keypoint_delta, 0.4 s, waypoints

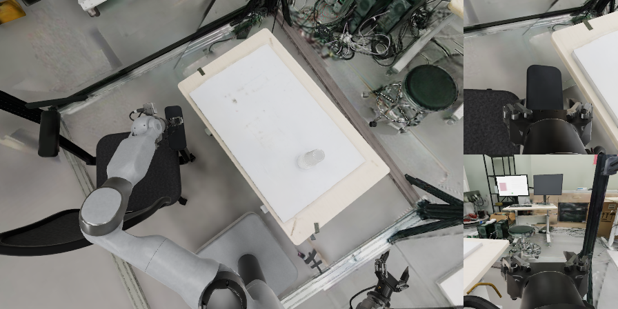R 650 935 -235, 68 27 68, 71 1 -71, 88. L -292 1028 372, 8 90 43, 98 -15 15, 88. Camera 1049, -1 98 20, 100 1 0

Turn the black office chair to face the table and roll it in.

L501536516499501500498499500
